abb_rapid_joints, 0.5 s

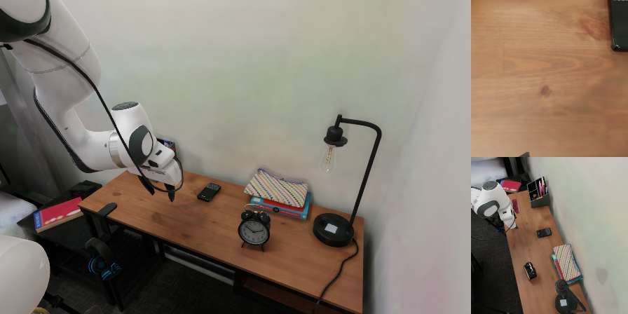R joints 23 15 -12 -140 -12 166 73, 512 97 92, 18 -4 -98, -8 -100 3, 79. Camera -27 -389 643, 80 32 -51, 37 -93 -1
MoveAbsJ [22.6,14.8,-11.8,-140.5,-12.1,165.8,73.0], vmax, fine, tool0;
g_MoveTo 78.8;

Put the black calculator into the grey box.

MoveAbsJ [15.0,15.2,-11.5,-139.1,-9.7,171.8,63.7], vmax, fine, tool0;
g_MoveTo 79.6;
